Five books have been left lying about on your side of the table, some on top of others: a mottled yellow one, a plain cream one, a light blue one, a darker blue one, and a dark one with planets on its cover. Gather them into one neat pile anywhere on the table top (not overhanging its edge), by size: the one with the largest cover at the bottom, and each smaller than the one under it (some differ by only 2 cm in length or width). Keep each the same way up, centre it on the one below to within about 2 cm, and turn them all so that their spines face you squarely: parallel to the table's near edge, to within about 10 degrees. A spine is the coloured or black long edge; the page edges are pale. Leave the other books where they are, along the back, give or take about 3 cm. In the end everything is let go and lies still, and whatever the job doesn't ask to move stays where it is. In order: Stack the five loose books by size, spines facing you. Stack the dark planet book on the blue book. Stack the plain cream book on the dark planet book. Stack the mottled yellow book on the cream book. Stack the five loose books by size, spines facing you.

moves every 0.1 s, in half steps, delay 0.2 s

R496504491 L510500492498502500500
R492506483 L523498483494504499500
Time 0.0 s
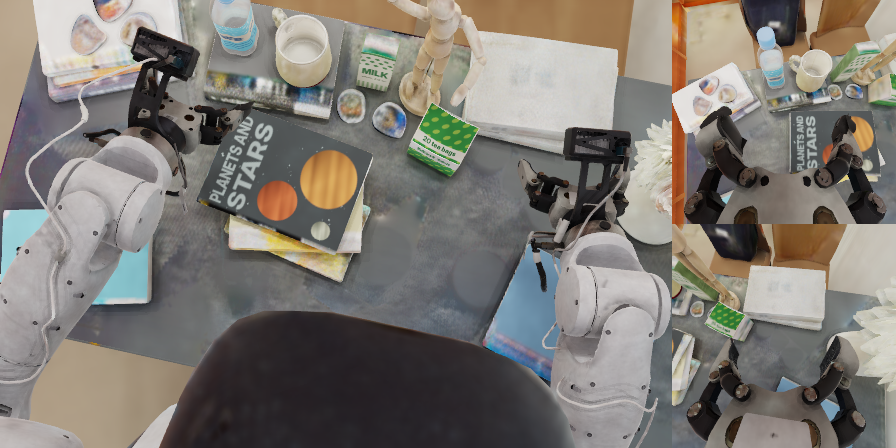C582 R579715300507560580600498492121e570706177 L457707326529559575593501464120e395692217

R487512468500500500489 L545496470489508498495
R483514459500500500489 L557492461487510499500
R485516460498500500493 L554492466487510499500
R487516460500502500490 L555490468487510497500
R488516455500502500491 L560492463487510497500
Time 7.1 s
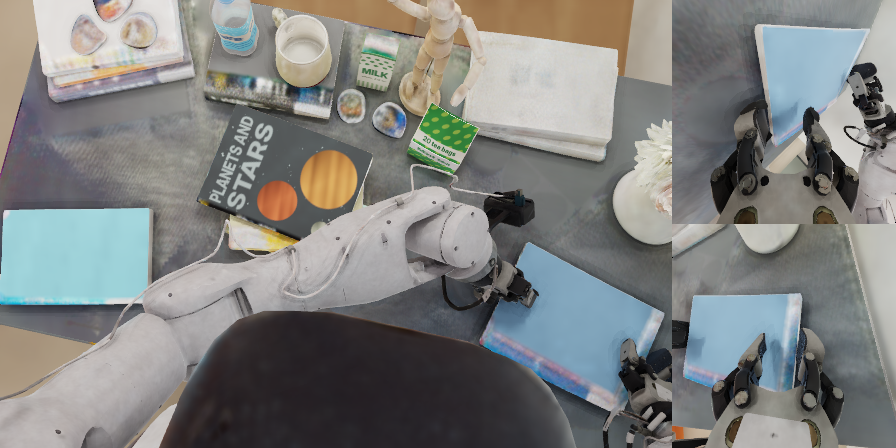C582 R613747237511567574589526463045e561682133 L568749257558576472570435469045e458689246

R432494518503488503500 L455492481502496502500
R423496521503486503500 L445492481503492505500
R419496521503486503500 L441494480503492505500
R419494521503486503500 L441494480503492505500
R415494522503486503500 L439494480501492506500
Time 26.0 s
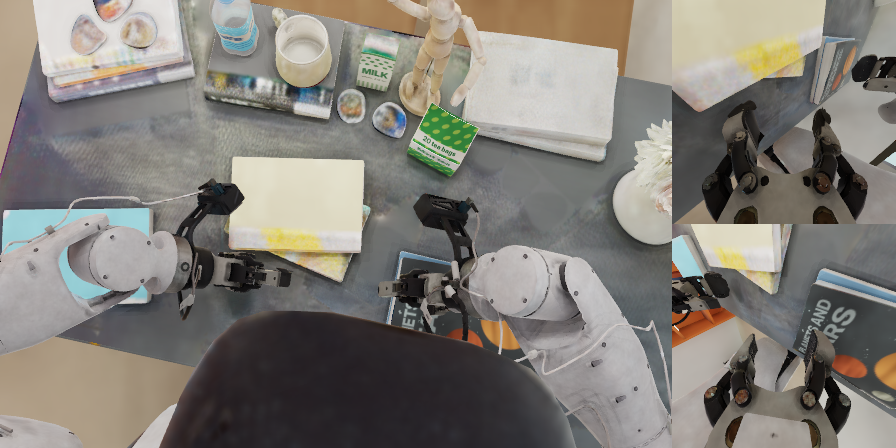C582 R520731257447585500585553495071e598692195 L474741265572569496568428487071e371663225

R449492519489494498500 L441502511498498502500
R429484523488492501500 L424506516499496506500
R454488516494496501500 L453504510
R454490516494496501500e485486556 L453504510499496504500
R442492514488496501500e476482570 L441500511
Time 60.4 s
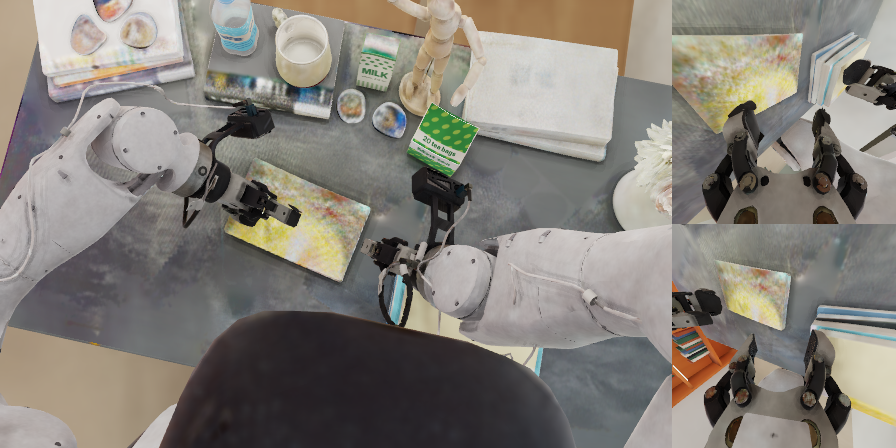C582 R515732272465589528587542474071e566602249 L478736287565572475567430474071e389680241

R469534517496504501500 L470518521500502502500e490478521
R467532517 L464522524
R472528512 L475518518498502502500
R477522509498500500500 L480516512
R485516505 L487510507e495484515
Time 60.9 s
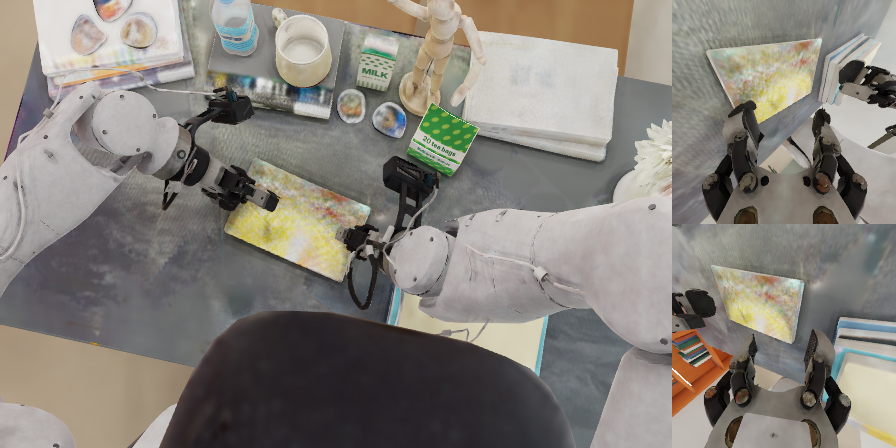C582 R508739276465590527586542471071e561609254 L471740292564573474567431473071e388676244

R489512504498502500500 L489508504500502502500e493480516
R489512504 L485510507
R489512504 L489510506
R491512504 L491510506
R490512502 L491508504
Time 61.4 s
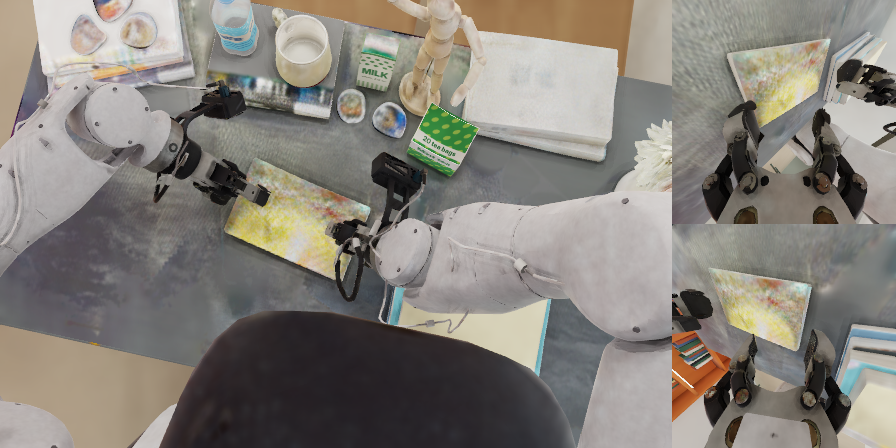C582 R505742278465590526586542470071e559613256 L468741295563573474568432472071e388674247

R488510502498500498500 L491508504e497486513
R492508502 L494506501e497484513
R496502501 L494506501
hold
hold
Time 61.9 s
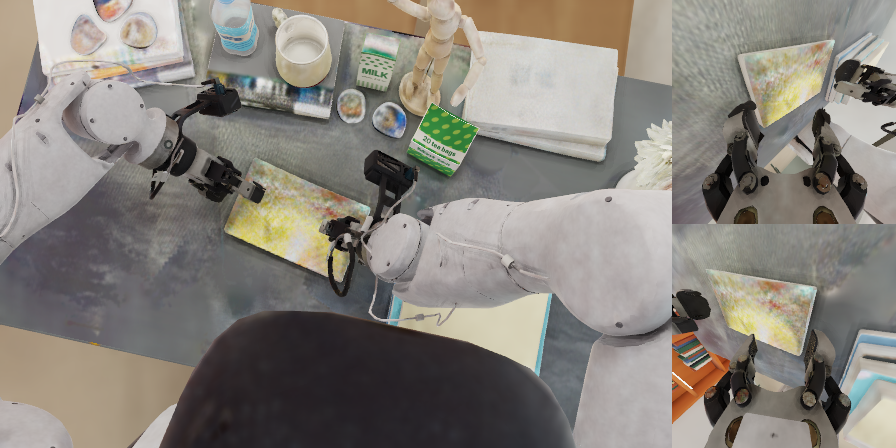C582 R503744279465590525586541470071e558616257 L466742296563573474568432472071e387672248

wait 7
R500510500 L502508500500502502500
R502518498500502500500 L502516500
R504530501 L502528500
R502538502 L500538500
R499530504500500500494 L503532495498500500494
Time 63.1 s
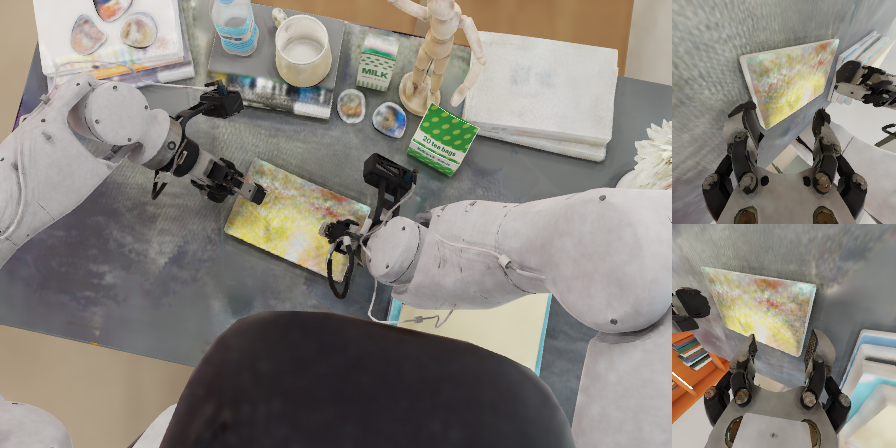C582 R503747278465590525586541469071e557618257 L467745296562574473568432471071e389673249

R495518505500500500494e507524505 L509522492498500500494
R495508507502502500485e511516504 L509512494498500500485e502494508
R495504505500502502488 L505506493498500500488e498490509
R497500505500500502482 L500502498500502502482
R495498507500500502487 L503498497500502500488
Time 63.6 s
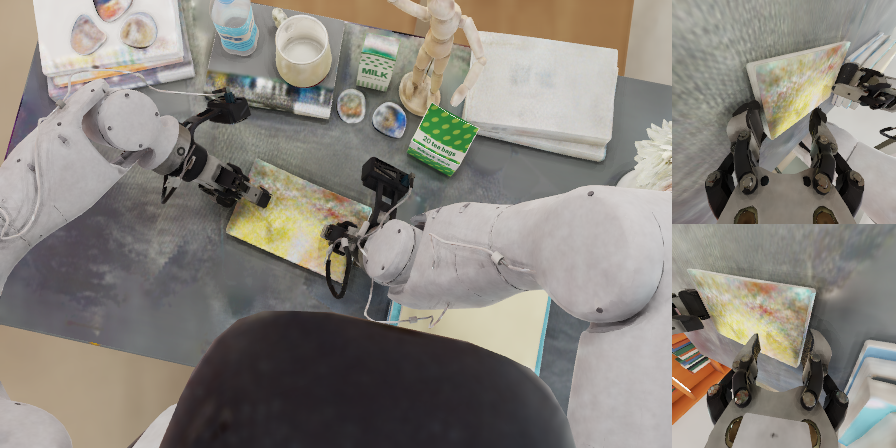C582 R503751278466591525586541469057e558622258 L468750295562574473568433472057e390674249

R493482508502500502489 L507482496500500498490
R490464508503500503494 L511468494499502496494
R497432505 L520438488
R504408499 L529414484499500496500
R528400488503496505500 L553404470501498494500
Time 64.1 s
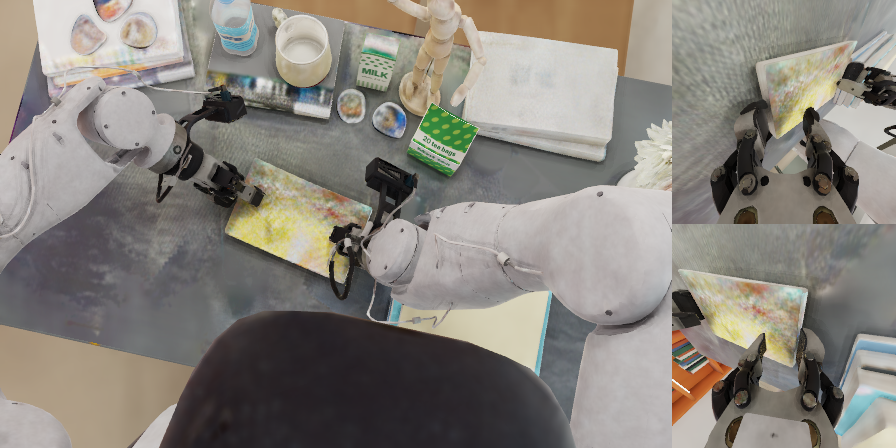C582 R505747277467591524586539468045e560617256 L467746295561575473570434472045e388672250

R546402478505494505500 L570406454501498494500
R556430476505496505500 L576432445498498492500
R552456477505496505500 L572458444498500492500
R548470477503496505500 L568472445496500493500
R550480475503496505500 L570480444496500493500
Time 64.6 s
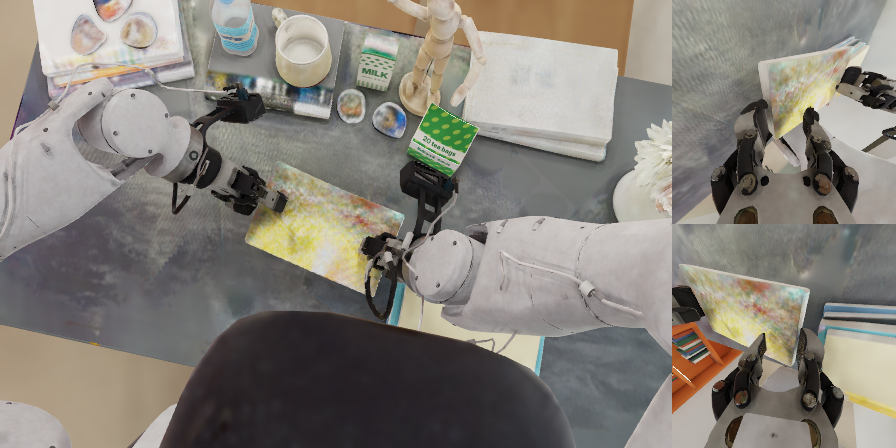C582 R517729269465591524587541472045e570601248 L480729287563574477570433475045e385669248

R554488474503494505500 L571488442496498493500
R549492473503496505500 L570492442496500493500
R550492475503496505500 L570492442496500493500
R552492475503496505500 L571492440496498493500
R548492476 L567490441496500493500
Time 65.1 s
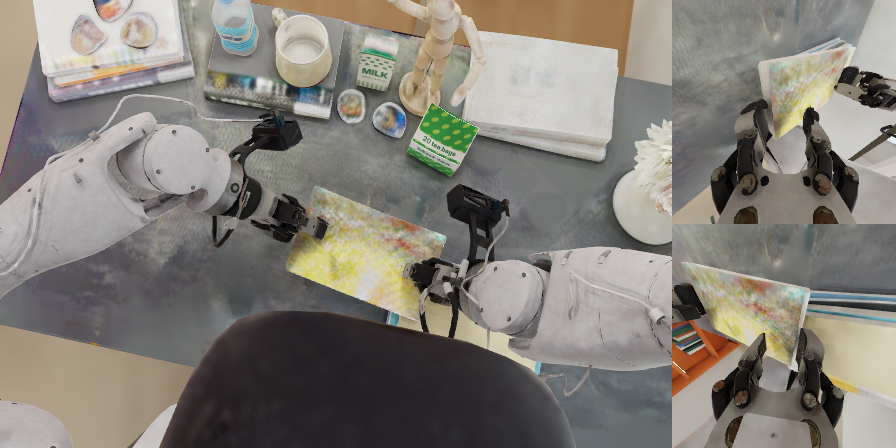C582 R533728261463590522588542477045e578596241 L495728278566572479569431479045e388674247

R548492474501496504500 L567490439496500493500
R549492471503494505500 L569490440497500495500
R547492472503496505500e533494474 L567490441496500493500
R547494472501498506500 L569488440496500493500
R549494471501496506500 L569490438496500493500
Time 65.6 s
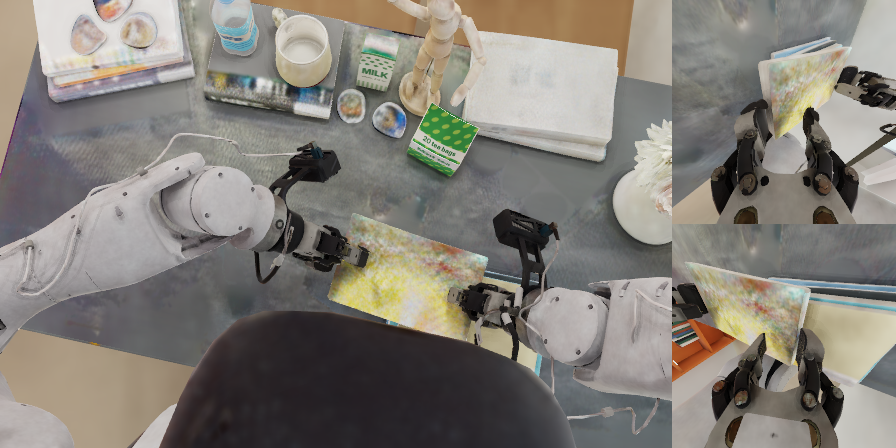C582 R548727252462590521589542481045e584593236 L509728267569570482568429482045e395681246

R547494472501496506500 L567488441496500493500
R538492478503498505500 L560488446496500493500
R529494484503498505500 L551488452496502493500
R522494487501498506500 L544488458497502495500
R514494491501498506500 L537486463497502495500
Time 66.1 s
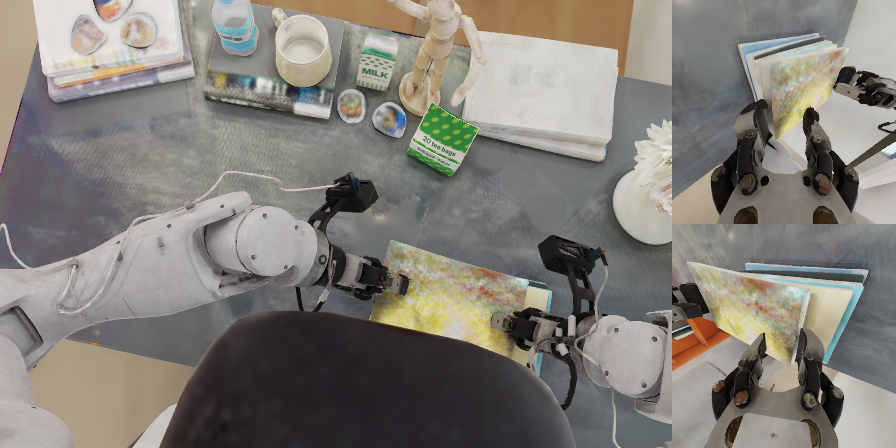C582 R562727244460590520589543484045e590593231 L522728258571569484567427485045e402687244

R507494494503498505500 L532486469499502494500
R501494496503498505500 L525488472499502494500
R498494498501498506500 L521490475497502495500
R496496499502498508500 L521492475
R498498498504498507500 L522494477
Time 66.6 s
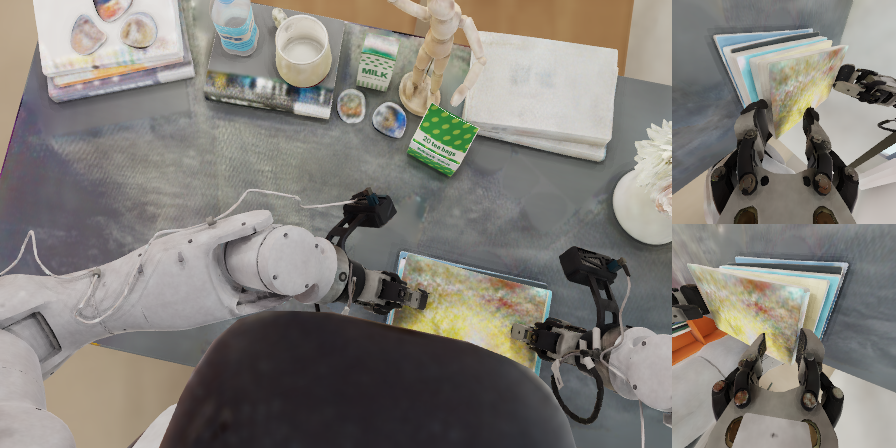C582 R567727242460590519589543485045e592593230 L527728254572568484567427486045e407690243

R495500497501500506500 L522494477
R495500497501500506500 L520494477
R489498498501500506500 L514492481
R486496501501500506500 L511490483
R482494504501500506500 L510490488
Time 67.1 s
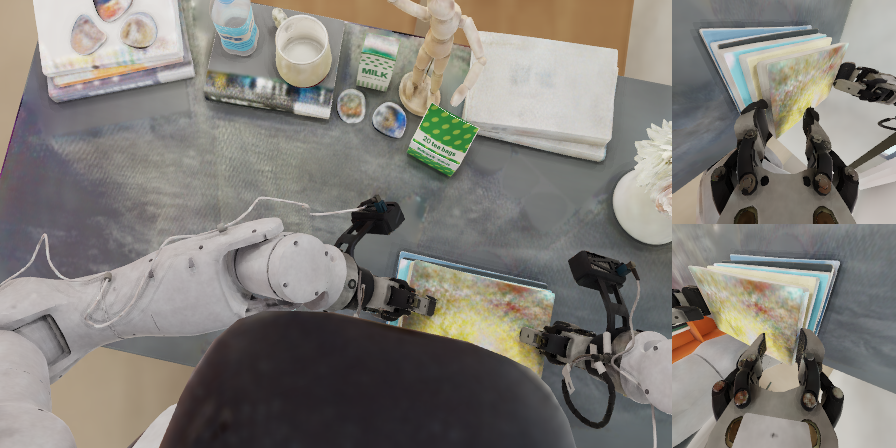C582 R570728240460589519589543485045e593594229 L530729252572568484567427486045e409691242

R482494502501498506500 L510490488
R482494502501498506500 L510490488
R482494502501498506500 L510490488
R482494502501500506500 L510490488
R482494502501500506500 L510488488
R482494502501498506500 L510488488
R482494502501498506500 L510488488
R482494502501498506500 L510488488
R482494502501500506500 L510488488
R482494502501500506500 L510488488
R482498500501498506500 L507492484499500496500
R481502498501496506500 L506496482
R481506498501496506505 L506498478499500494505
R480510500501498506505 L505500483499500494505
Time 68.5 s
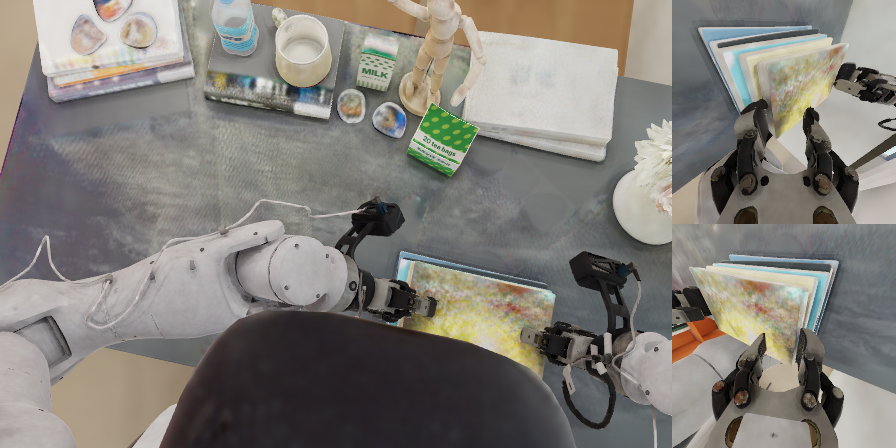C582 R570729240459589519589543486045e594594230 L529730252572568485567427487045e409692242

R484504501501498506510 L503496485499502496511
R490498502501498506507 L500490490500502498507
R497494503503500503515 L497486495500502498515
R504494501502500502511 L491486498498502498511
R512480498500500500524 L483472506500500500525
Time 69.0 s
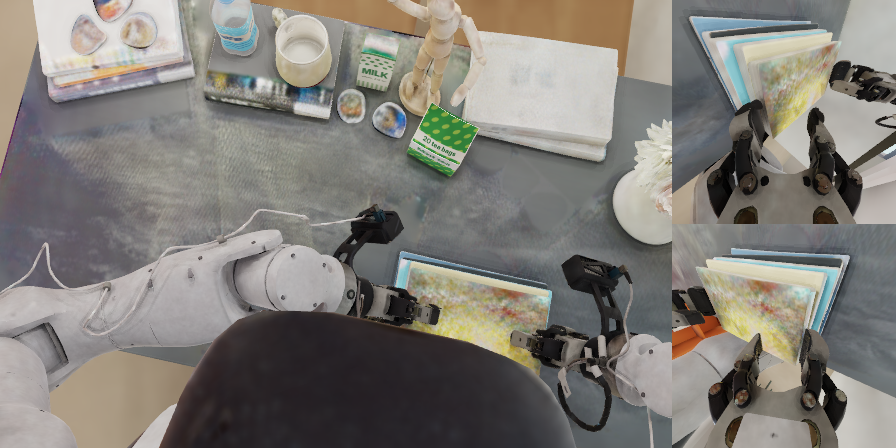C582 R568730240456588519588546488061e594595230 L530729249573566484565425487061e407692240

R516466497500500500519 L475456509500498500519
R522442499500502498537 L468432511500500500537
R528428496500502498528 L460416513502500500528
R525440501503500497526 L470428513504500499526
R516460501502500498512 L481450508502500500512
